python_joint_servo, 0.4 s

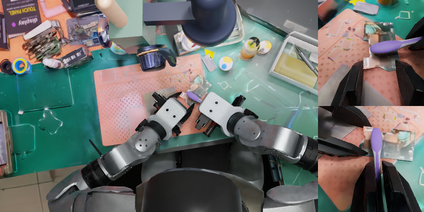R joints -20 -47 46 -43 52 52 -18, 182 -12 24, 40 59 -70, 82 -57 -1, 7. L joints 1 47 -41 -40 -30 34 14, 193 32 12, 61 -54 -58, -68 -73 -3, 35. Camera 154 -12 865, 3 13 -99, 0 -99 -13
right.servo_j([-0.353, -0.817, 0.805, -0.752, 0.902, 0.901, -0.315])
right.gripper.move(0.007)
left.servo_j([0.017, 0.822, -0.716, -0.701, -0.529, 0.592, 0.248])
left.gripper.move(0.035)

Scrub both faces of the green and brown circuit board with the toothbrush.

right.servo_j([-0.350, -0.816, 0.808, -0.755, 0.901, 0.900, -0.314])
right.gripper.move(0.000)
left.servo_j([0.013, 0.818, -0.718, -0.707, -0.538, 0.606, 0.249])
left.gripper.move(0.000)
